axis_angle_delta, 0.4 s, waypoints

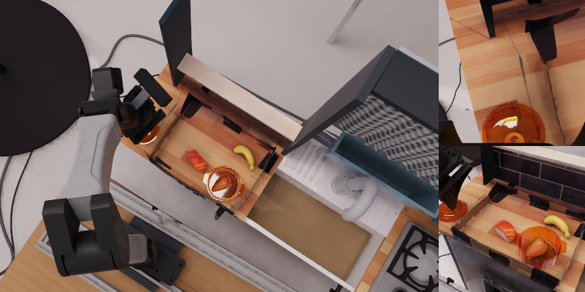R 250 178 34, 34 -11 -93, -28 -96 1, 46. Camera 196 -83 953, 13 7 -99, 53 -85 1

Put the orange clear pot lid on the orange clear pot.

position: 0.2 0.2 0.3; rotation: 0.60 -0.78 0.16 0.5; gripper: 0.8
